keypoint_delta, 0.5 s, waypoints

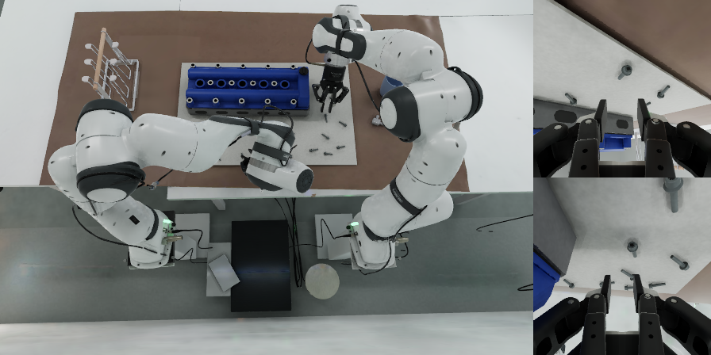R 222 1083 596, -10 77 -63, 99 9 -5, 27. L -70 1077 409, -52 70 49, -72 -5 -69, 33. Camera 1149, 0 96 29, 100 0 0

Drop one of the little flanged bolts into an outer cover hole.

R498525487516516513524518531 L457515493542513538570510513
